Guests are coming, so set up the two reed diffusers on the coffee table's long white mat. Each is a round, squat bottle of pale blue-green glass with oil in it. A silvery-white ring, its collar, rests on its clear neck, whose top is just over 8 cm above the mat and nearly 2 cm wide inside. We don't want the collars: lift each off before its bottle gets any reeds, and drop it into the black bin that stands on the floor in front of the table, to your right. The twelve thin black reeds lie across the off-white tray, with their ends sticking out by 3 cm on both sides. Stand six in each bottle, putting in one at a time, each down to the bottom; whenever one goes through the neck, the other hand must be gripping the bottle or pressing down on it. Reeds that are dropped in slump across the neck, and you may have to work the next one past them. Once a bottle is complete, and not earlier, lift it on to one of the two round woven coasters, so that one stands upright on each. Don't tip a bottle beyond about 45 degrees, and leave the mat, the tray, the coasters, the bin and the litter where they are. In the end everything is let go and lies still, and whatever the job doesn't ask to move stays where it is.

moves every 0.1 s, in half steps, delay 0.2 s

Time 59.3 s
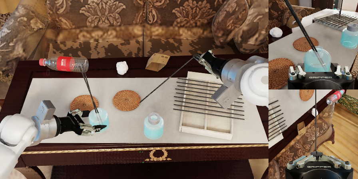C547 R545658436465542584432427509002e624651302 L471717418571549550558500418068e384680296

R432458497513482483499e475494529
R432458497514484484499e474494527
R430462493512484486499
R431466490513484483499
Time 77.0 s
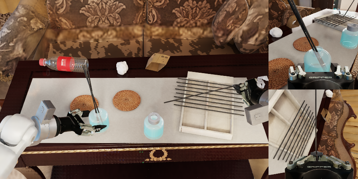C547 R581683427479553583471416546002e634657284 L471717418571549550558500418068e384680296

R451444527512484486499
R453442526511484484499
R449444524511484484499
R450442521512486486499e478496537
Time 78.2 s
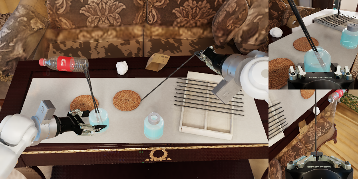C547 R547658438467544583432428511002e622652304 L471717418571549550558500418068e384680296

R432458497514484484499
R431464490511482484499
R428462490511482484499e473492526
R433464489513484483499e473494526
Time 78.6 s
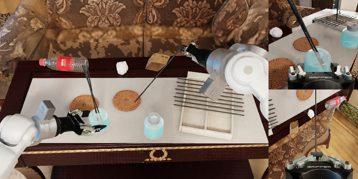C547 R534652438463542583423437497002e618649309 L471717418571549550558500418068e384680296

R432468488512484486499
R430472484510484485499
R429468483511482484499
R430468482511484484499
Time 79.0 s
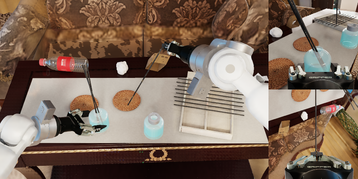C547 R520648436458541581417447484002e613648314 L471717418571549550558500418068e384680296

R433472482512484486499
R429474480512484486499
R431478479511484484499
R428476478511484484499
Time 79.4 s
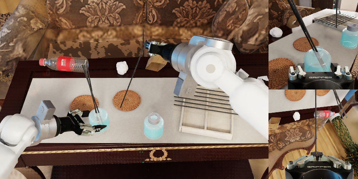C547 R506644432454540579414459470002e607644318 L471717418571549550558500418068e384680296

R429478480511484484499
R430482482511484484499
R431484483511484484499
R431486486511484484499
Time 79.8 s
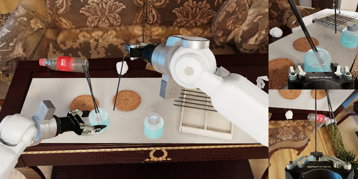C547 R492642428450541576414472458002e601640322 L471717418571549550558500418068e384680296

R431488486511484487499e467454511
R436492487511486487499e469450507
R451492492511490487499
R458492493507492489499
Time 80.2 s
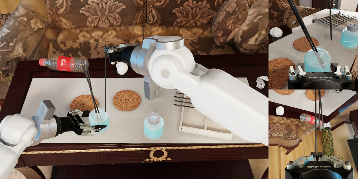C547 R477642425445541573417484446002e594635325 L471717418571549550558500418068e384680296

R477492497504494495499
R482490497505494497499e492464495
R483492499504496495499e490458495
R481490495503496493499
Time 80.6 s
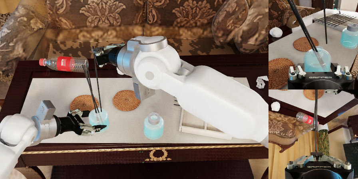C547 R470642424444542571420492441002e589631327 L471717418571549550558500418068e384680296

R481490495504496495499
R486492497505496497499
R485492495e491470494
R484492496503498498499e489464493
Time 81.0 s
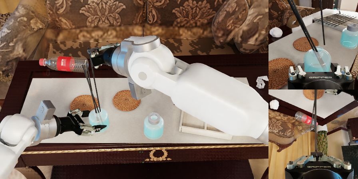C547 R466643423443543570421496439002e587626326 L471717418571549550558500418068e384680296

R486490497504496495499
R492490498
R500490500
R499488498
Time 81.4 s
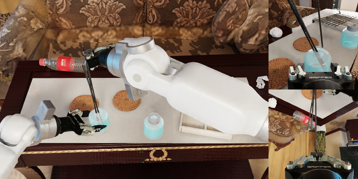C547 R463643422443543570422498437002e586622326 L471717418571549550558500418068e384680296

R499488498
R499490498
R499490498
R499492498
R499496498
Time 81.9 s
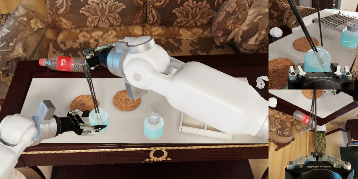C547 R463643423443543570422498437002e585622326 L471717418571549550558500418068e384680296

hold
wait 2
R496500505
R494504509
R495508510
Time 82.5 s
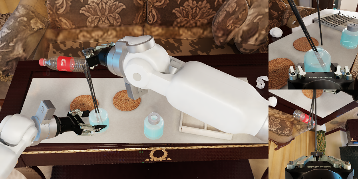C547 R463642422442542570422498437002e585622326 L471717418571549550558500418068e384680296

R498512508
R500518504e501492497
R501524502e502492496
R502518499
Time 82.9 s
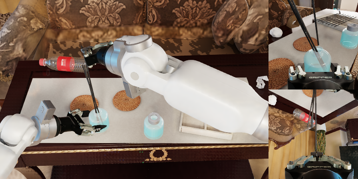C547 R462643424442542570422499437002e584621326 L471717418571549550558500418068e384680296

R501514497
R502516499
R503520501
R503524501
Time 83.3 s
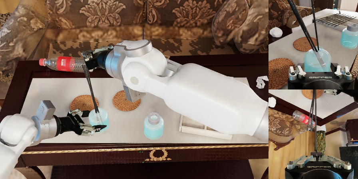C547 R462645423442542570422499437002e584621326 L471717418571549550558500418068e384680296

R504528500
R504532500
R504532500
R503532501e503504501
